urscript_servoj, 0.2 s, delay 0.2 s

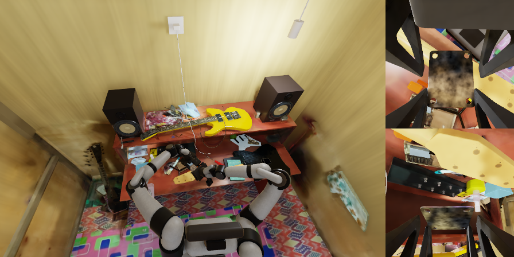R joints 44 152 79 -140 -41 -10 -25, 400 27 227, 50 45 -74, -67 74 -1, 63. L joints -66 38 -65 -87 8 -13 -82, 426 51 233, -31 -30 -90, -69 73 -1, 50. Camera -57 76 1228, 64 -4 -77, -6 -100 0
servoj([0.7605, 2.6525, 1.3724, -2.4416, -0.7167, -0.1802, -0.4392]) # right
rq_move(77) # right
servoj([-1.1469, 0.6701, -1.1337, -1.5198, 0.1378, -0.2235, -1.4348]) # left
rq_move(113) # left

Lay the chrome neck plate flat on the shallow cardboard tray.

servoj([0.6732, 2.5017, 1.3682, -2.5517, -0.6813, -0.2498, -0.4372]) # right
rq_move(74) # right
servoj([-1.1385, 0.6791, -1.1352, -1.5082, 0.1381, -0.1994, -1.4098]) # left
rq_move(228) # left
